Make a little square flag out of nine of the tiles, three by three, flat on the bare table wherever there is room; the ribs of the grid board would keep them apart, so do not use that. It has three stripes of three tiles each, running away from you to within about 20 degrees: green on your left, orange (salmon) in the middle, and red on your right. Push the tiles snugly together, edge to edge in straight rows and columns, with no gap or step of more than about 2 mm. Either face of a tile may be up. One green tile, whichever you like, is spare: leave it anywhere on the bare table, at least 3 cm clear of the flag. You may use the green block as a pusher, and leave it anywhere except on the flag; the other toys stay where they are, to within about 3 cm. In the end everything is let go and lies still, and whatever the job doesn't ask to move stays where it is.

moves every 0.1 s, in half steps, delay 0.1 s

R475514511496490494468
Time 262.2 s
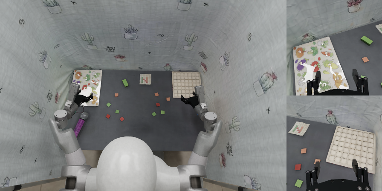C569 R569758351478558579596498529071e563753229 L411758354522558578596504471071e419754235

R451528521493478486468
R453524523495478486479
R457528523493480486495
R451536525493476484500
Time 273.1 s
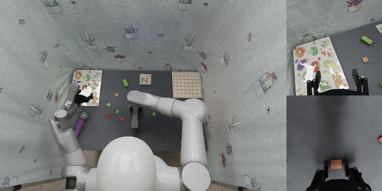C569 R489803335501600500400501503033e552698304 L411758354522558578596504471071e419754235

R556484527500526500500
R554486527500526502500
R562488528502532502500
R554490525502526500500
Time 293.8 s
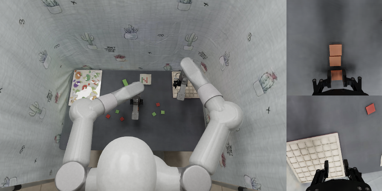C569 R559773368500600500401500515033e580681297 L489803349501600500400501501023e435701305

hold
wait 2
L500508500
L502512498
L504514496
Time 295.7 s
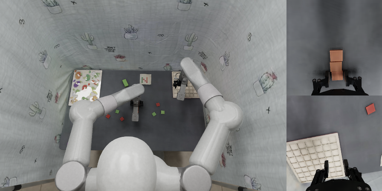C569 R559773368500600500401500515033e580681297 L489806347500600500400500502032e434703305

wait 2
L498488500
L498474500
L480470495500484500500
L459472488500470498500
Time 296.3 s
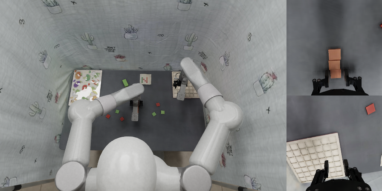C569 R559773368500600500401500515033e580681297 L488803347500600500400500499032e432702305

L447480485500464498500
L449484487500464500500
L455490485500464500500
L455492485500464498500
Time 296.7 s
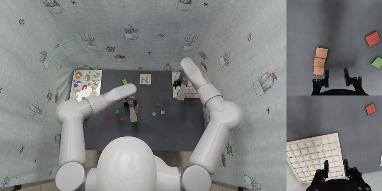C569 R559773368500600500401500515033e580681297 L477800344499600500404499473032e420700304

L457496484500464498500
L457500486500464500500e459486490
L463502484500464500500e465484492
L459502490500464500500
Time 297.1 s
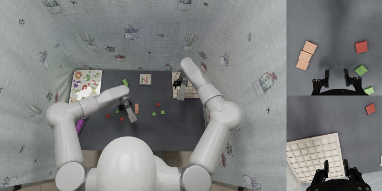C569 R559773368500600500401500515033e580681297 L469800341500600500415500448032e410699302

L463504488500464498500
L467506488500464498500
L483504491500480498500
L486504495500480500500
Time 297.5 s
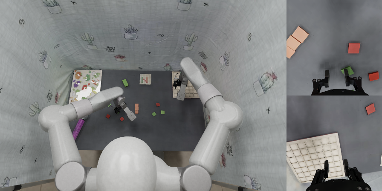C569 R559773368500600500401500515033e580681297 L461801339500600500430500429032e404698299

L486504495500474500500e488494495
L486504495500480498500e488492497
L486502497502482500500
L488502497500480500500
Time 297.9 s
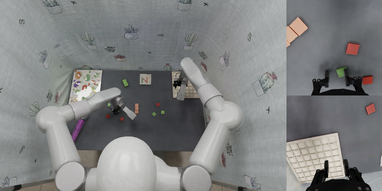C569 R559773368500600500401500515033e580681297 L458802338500600500442500419032e401698298

L492504494500482498500
L494504498500484498500
L494504496500480500500
L494504498500474500500
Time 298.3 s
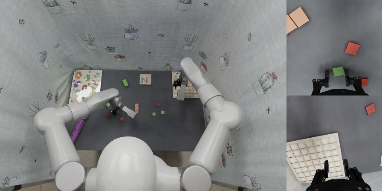C569 R559773368500600500401500515033e580681297 L455803337499600500454500411032e399699297

L496504498500476498500
L500502500500488498500
hold
hold
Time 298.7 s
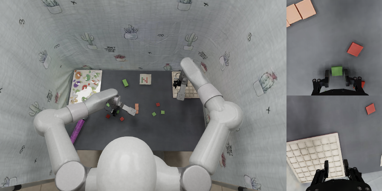C569 R559773368500600500401500515033e580681297 L454804337499600500465500406032e399701296

hold
L502504500502500500506
L500508498502498500506
L500512496
L498512498
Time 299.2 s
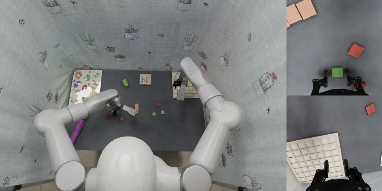C569 R559773368500600500401500515033e580681297 L454805337500600501466500406037e399701295

L498510500
L500506500
L502504500
L502504498
L502504498
L500504498
L500504498
L502504498
L502504498
L500504498500500500476
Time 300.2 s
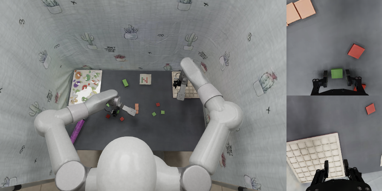C569 R559773368500600500401500515033e580681297 L454806337500600501466500406039e399702295

L500504498500500500476
L500500498500500500484
L500500500500500500492
L500500500500500500492
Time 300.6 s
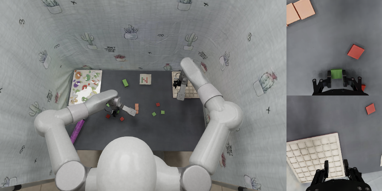C569 R559773368500600500401500515033e580681297 L454806336500600500466500406023e399702295

L500500500500500500493
L500486500
L500474500
L527468512500492500490
L553472523500484500490
L570472528502482500490
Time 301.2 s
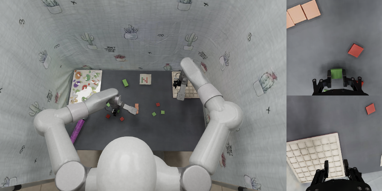C569 R559773368500600500401500515033e580681297 L457802337499600500471500404023e400701296

L541482516500490500490
L545496517500488498490
L555504523500480500490
L561504520500482500490
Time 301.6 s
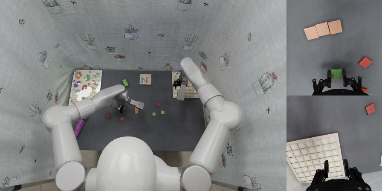C569 R559773368500600500401500515033e580681297 L467799342499600500482500402023e408702300

L547510517500484500490
L537516516502484500490
L535516510500486498490
L529514508500488498490
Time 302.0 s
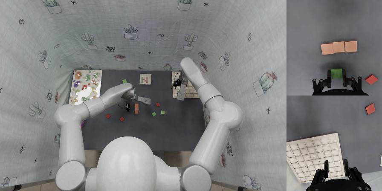C569 R559773368500600500401500515033e580681297 L476801345499600500494500400023e418706302

L516508507500492500490
L508510502
L502512500
L502514498
